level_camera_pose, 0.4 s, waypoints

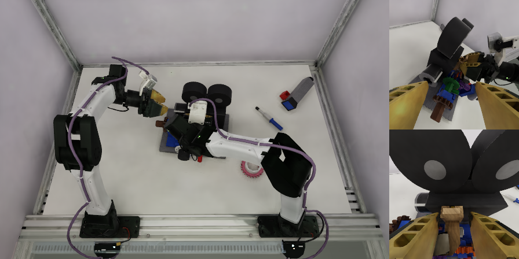R 0 814 515, 12 49 86, 99 0 -15, 46. L -127 781 551, 93 37 3, 22 -48 -85, 80. Camera 966, -2 87 49, 100 2 0
R500704379512549586599500485046 L468695388593537503522452415080

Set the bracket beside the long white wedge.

R505689374520554582598488484065
